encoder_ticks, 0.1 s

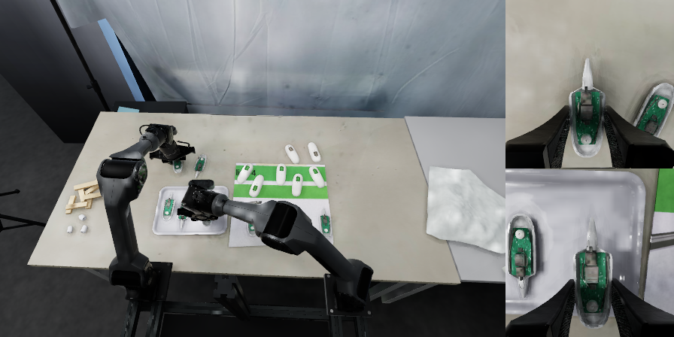R joints 68 133 -107 -11 62 67, 223 138 54, 22 2 -97, 9 -100 0, 36. L joints -4 125 -86 3 47 -15, 455 292 38, 19 4 -98, 20 -98 0, 37. Camera -164 -47 931, 55 4 -83, 5 -100 -1
2822,3558,834,1923,2758,2814,36,2006,3474,1069,2082,2586,1874,37

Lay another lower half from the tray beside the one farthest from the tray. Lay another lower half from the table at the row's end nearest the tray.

2783,3404,1109,1895,2616,2827,31,1948,3382,1154,2081,2591,1838,31
